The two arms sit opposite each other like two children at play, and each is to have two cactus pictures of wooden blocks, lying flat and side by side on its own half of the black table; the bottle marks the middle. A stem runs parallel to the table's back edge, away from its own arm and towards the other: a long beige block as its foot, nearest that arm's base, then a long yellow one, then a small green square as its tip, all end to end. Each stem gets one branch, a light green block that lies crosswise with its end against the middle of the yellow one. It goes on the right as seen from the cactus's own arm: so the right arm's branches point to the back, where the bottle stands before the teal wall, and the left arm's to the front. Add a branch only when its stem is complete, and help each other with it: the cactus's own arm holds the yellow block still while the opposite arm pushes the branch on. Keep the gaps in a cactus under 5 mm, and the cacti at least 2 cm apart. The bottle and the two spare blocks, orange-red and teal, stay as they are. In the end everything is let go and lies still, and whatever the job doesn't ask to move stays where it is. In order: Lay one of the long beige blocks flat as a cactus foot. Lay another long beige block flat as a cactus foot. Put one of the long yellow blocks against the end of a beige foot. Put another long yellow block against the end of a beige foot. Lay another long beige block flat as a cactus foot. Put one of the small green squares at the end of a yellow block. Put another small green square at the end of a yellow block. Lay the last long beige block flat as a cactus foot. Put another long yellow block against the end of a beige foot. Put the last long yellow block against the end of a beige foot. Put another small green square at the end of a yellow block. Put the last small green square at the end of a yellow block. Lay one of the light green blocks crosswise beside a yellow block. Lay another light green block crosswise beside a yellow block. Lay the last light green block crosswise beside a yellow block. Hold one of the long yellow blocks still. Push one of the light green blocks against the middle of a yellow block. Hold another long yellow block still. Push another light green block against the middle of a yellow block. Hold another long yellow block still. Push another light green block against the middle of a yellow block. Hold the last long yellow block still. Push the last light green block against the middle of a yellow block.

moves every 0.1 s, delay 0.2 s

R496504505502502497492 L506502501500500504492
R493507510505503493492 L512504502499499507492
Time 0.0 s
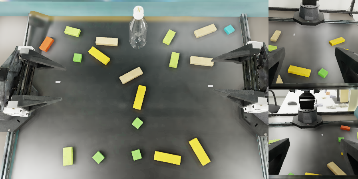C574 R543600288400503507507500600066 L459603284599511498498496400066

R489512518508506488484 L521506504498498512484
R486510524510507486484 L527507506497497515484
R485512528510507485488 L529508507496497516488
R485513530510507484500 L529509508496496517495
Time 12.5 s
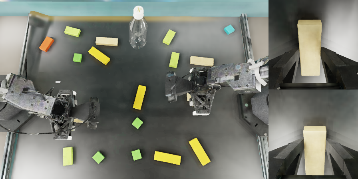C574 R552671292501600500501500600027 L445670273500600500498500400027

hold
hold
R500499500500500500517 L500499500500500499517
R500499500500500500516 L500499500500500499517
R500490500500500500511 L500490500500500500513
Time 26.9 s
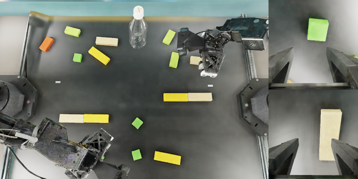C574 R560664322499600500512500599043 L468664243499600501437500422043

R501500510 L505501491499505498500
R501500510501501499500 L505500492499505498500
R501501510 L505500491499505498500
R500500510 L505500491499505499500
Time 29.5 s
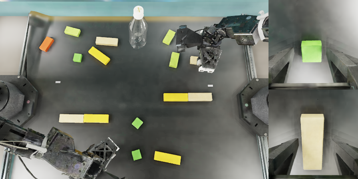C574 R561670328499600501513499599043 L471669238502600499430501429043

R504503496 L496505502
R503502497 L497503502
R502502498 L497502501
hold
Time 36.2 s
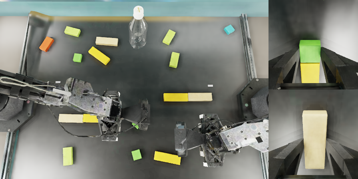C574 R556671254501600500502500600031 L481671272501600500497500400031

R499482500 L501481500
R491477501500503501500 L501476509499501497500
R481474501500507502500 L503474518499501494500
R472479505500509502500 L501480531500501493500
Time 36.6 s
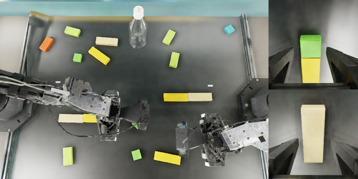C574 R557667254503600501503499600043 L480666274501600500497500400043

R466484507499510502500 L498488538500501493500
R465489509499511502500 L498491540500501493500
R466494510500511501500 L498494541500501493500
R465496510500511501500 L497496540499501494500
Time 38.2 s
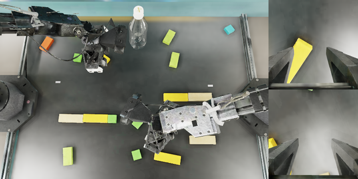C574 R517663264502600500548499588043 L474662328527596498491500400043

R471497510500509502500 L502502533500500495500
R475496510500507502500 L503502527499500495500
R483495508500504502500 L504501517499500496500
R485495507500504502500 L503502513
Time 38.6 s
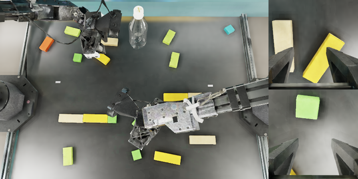C574 R508664266503600500557499582043 L473663340533595497490501400043

R485496506500505502500 L504503512500501497500
R485496507500505502500 L504503513500501497500
R486496507500504502500 L503503512
R487495507500504503500 L504502511
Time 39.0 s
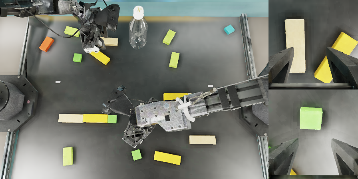C574 R506665266503600500560498580043 L472663344535594497490500401043

R488495506500504503500 L504502510500500497500
R488495506500504502500 L503502510500501497500
R487495507500504502500 L503502510
R489494507500503502500 L503501508
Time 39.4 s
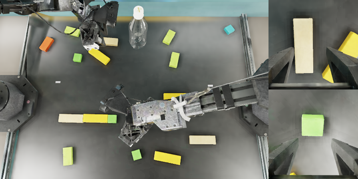C574 R504666267502600500563499578043 L472664346536593496490500401043

R492493506500502502500 L504500504
R493492505 L504499502
R493492505 L504500501
R493492504 L504499501
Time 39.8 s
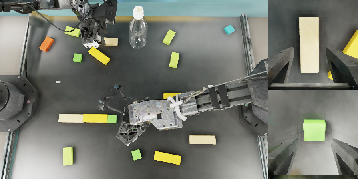C574 R503667267503600500564498577043 L472665348537593497490500401043

R494493504 L504499501
R496494504 L503499501
R497495503
R497495502
R499497500
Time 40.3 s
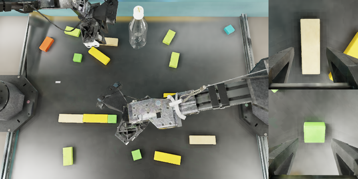C574 R501666269502600500565499576043 L473665348537593496490500401043

R499497500
R500498499
R500498499
R500498499
R499497499
R500498500
R500498499
R500498499
hold
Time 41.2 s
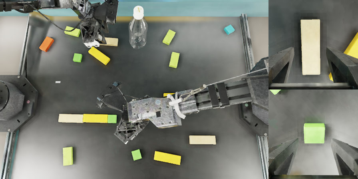C574 R501665269501600500565499576043 L473664348537593496489500401043

hold
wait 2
R500505500 L500505500
R500509500 L500508500
R500511500 L500510499
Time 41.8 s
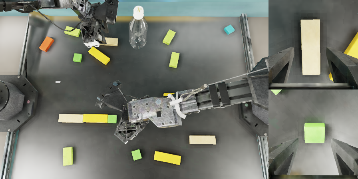C574 R501665269501600500565500576043 L473665349537593496489501401043

R502514501 L499510499
R503517501 L498510498
R504518501 L497510497
R504521500 L496510496
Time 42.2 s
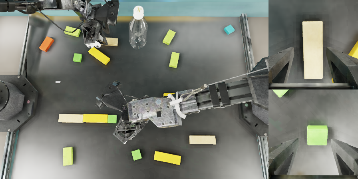C574 R500665269498600500565501576043 L474667349538592497489501401043

R505519500 L496508496
R506517500 L496506496
R505514501 L496505496
R506514502 L497504496
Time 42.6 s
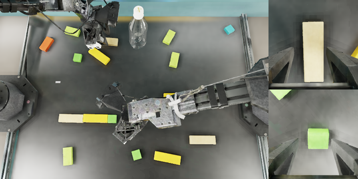C574 R499667269498600500565502576043 L474669349538592497489501401043

R505513501 L497503498
R505513501 L498503498
R504510500
R503506501
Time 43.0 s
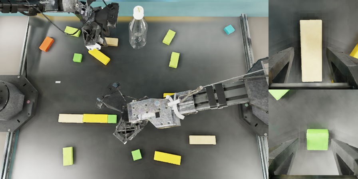C574 R500669269499600500565500576043 L473670349538593497490501401043

R501503500
hold
hold
hold
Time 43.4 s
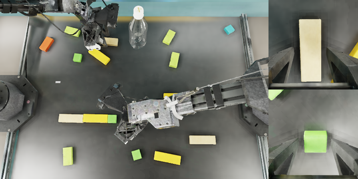C574 R501670269501600500565500576043 L473670348538593496490500401043

hold
R500500500500500501492 L501499500500500499492
R500501500500500501492 L500499500500500500492
R500500500500500501484 L500500500500500500484
R500499500500500500484 L500499500501500500484
R500498500500500500484 L500500500500500500484
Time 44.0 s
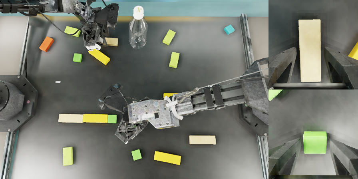C574 R501671269500600500565500576031 L473670348538593496489500401032

R500498500500500500484 L500500500500500500484
R499498500500500501492 L500500500500500500492
R499498500500500501492 L500499500500500500492
R499486500500500501492 L500489500500500500492
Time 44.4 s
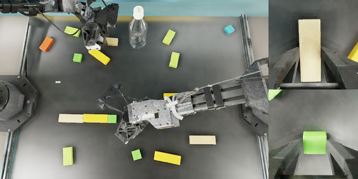C574 R501671269500600500565500576029 L473670348538593496489501401027

R500474500 L500479500
R502471504500495501490 L496474494501499499490
R502471507499491502490 L493472490
R506479514499487502490 L485479479501499499490
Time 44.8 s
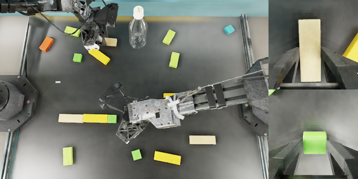C574 R503666269502600500562499579029 L471665347537593496490500400027

R510485520500486502490 L481486470501499499490
R511490518500489501490 L483490472
R512493518500488501490 L483493472501499499490
R513494518500486502490 L480497469500498499490
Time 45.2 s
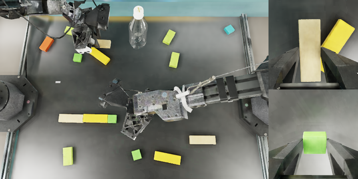C574 R505663274502600500549499587029 L465661339537593497491501400027

R512495517500488502490 L483498473
R512495518500489502490 L482498472500498499490
R513496519500487501490 L479499469
R511496517500489501490 L482499473500498500490
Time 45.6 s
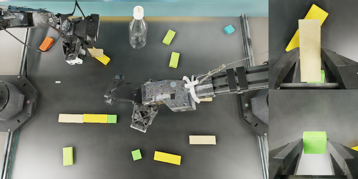C574 R510662280501600500534500594029 L458661330538593498493501400027

R512498518500488501490 L482501472
R514500519500486501490 L479503471500498500490
R512500517500488501490 L481504473
R510504515500490501490 L484508476
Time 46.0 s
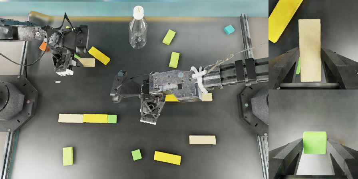C574 R516662287502600500515500599029 L450661318538592499496501400027

R509507512500490501490 L486510480501499500490
R508508511500490501490 L488511482
R505503508500494501490 L493507489
R503505504 L497509495
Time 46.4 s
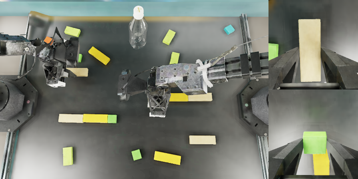C574 R519665290502600500503500600029 L446663312538592500497502400027

R502508501 L498512498
R501510501 L499514499
R501510501 L498514498
R502509500 L499510498
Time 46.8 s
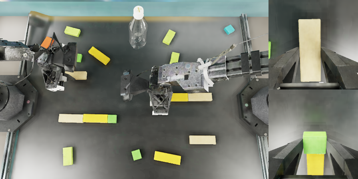C574 R519667291500600500502500600029 L446666311539592501498502400027

R505510500 L499508499
R507511500 L499509498
R508512500 L499510498
R507510501 L499509498
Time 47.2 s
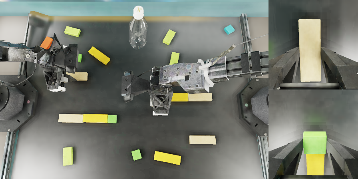C574 R520668291500600500501500600029 L446668311539592501498502400027

R504507501 L499506498
R503506501 L499505498
R503505501 L498504498
R503505501 L498504498
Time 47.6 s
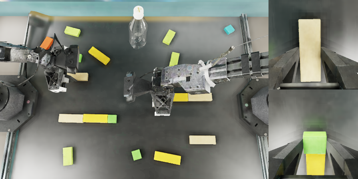C574 R521669291500600500501500600029 L446669311540592501498502400027

R502504501 L498504497
R502504500 L499503498
R501504500 L499502499
R501503500
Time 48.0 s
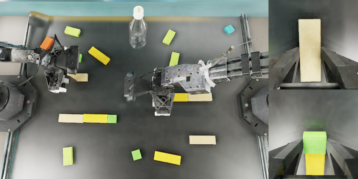C574 R521670291500600500501500600029 L445670311539592500498501400027

hold
hold
hold
hold
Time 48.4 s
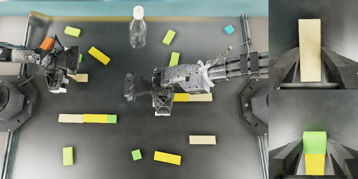C574 R522671292501600500501500600029 L445670310538592500497501400027

R500499500500500500515 L500500500500499500517
R500499499500500500515 L500499500500500500517
R499491500500500500511 L500491500500500500512
R500483500 L500483500
R500478491500501501500 L505478505500504502500
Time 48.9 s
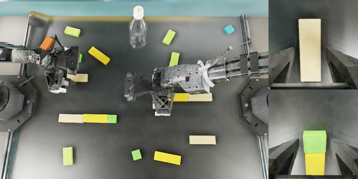C574 R522670291502600500501500600042 L445669310537593500498501400043

R496473482500503503500 L511477510501508504500
R495477469500503503500 L516481516502511505500
R496482458500502503500 L518487520502512506500
R496485458500502504500 L518490521502511506500
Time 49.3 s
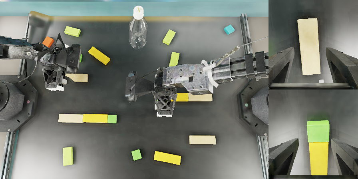C574 R524666288504600500506500600042 L447664311532595497488501401043

R497487457500502504500 L518493522502511506500
R499490457500503503500 L519494522502512506500
R500492459500502502500 L518495521503511506500
R500492458500502502500 L518495521503511506500
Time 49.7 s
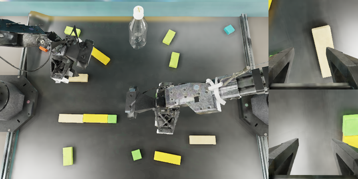C574 R524665272502600500510500599042 L452663318521597494471500404043

R499492457500502502500 L520495522504512506500
R498492459500502503500 L519495520503512505500
R498494459500502503500 L519497519504511505500
R499497462 L519497517504511504500
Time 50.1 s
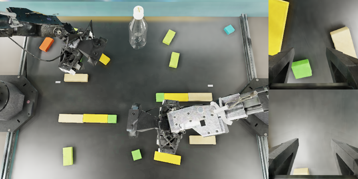C574 R525664258502600500514499599042 L457663324512599494458500409043

R498498465500502501500 L518496515504510504500
R498498470 L515496513503508503500
R498498480 L511494509502505501500
R497499484499500502500 L510496507503505500500
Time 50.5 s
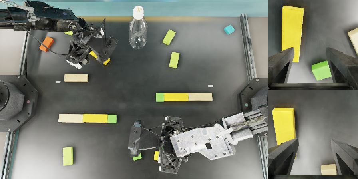C574 R526664249502600500517499599042 L461664329505600496449499414043

R497500485499501502500 L510497507503505500500
R497500484 L510498507503505501500
R497500484 L509497507502504500500
R497499485500501501500 L509496506502504500500
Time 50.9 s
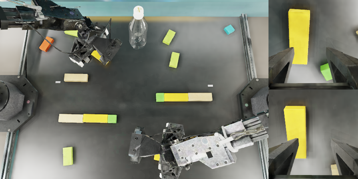C574 R526665245502600500518499598042 L463665330502600497444499417043

R496499486 L509496506503504500500
R497499487 L508497505503504500500
R498499487 L509496505502504499500
R498498490 L507494504
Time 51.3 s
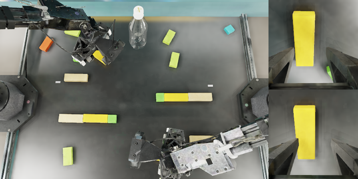C574 R526666242502600500520499598042 L464667332500600499440499420043

R498497492 L506493503
R497496494 L506493503
R497496494 L506493503
R496496495 L505492503
